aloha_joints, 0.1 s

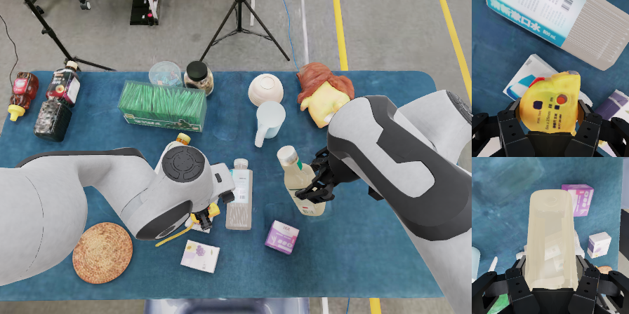R joints -13 -5 10 -141 35 123 37, 433 -182 199, -9 48 -87, -94 26 24, 59. L joints 21 13 -43 -149 25 156 -27, 382 65 60, -2 3 -100, -88 -47 0, 64. Camera 223 -39 846, 37 2 -93, 8 -100 1
[0.372, 0.228, -0.755, -2.607, 0.431, 2.715, -0.472, 0.75, -0.233, -0.089, 0.173, -2.469, 0.617, 2.149, 0.648, 0.69]

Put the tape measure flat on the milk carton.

[0.372, 0.228, -0.755, -2.607, 0.431, 2.715, -0.472, 1.00, -0.233, -0.089, 0.173, -2.469, 0.617, 2.149, 0.648, 0.23]
